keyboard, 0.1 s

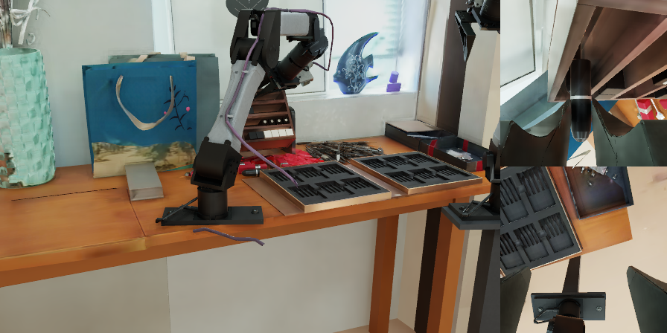R 575 139 1310, -2 87 48, 100 1 2, 87. L 21 255 1448, -56 68 48, 46 73 -50, 17. Camera 444, 0 31 95, 100 0 0

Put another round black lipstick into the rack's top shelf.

L> f2 w3 x4
